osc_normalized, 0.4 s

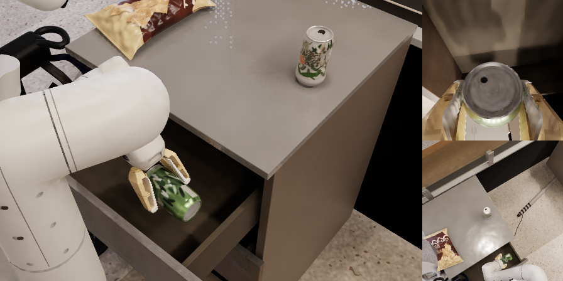R 270 -121 -116, 3 -49 -87, 99 -13 11, 75. Camera -196 -593 758, 54 41 -74, 61 -79 0

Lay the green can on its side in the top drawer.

[0.015, 0.027, -0.465, -0.126, 0.009, 0.062, 0.58]
